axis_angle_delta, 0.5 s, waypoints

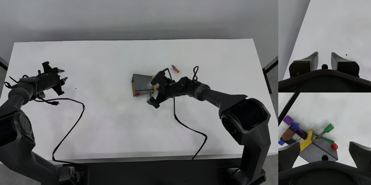R 362 -27 93, 22 45 -86, -77 63 14, 99. L 428 390 170, 61 -17 -77, -77 -37 -53, 26. Camera 20 38 954, 38 2 -93, -1 -100 -2

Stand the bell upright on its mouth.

right position: 3.8 2.4 1.0; rotation: 0.40 -0.10 0.91 22.7; gripper: 9.9
left position: 0.0 0.0 -0.1; rotation: 0.78 0.27 -0.57 0.5; gripper: 2.5
